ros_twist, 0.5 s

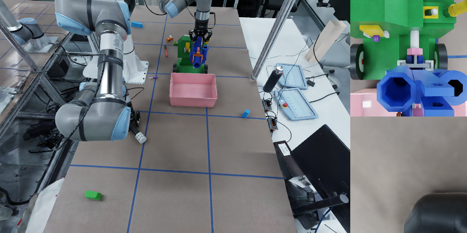R 118 -548 26, 23 -54 -81, 71 66 -25, 61. L 514 -98 334, 0 1 -100, 100 -2 0, 44. Camera 420 -1132 1012, -3 57 -82, 100 5 0

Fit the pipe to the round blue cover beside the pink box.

right_twist: {linear: {x: 0.001, y: -0.002, z: 0.000}, angular: {x: 0.00, y: 0.00, z: 0.00}}
right_gripper: {position: 0.019}
left_twist: {linear: {x: 0.000, y: 0.000, z: 0.000}, angular: {x: 0.00, y: 0.00, z: 0.00}}
left_gripper: {position: 0.045}
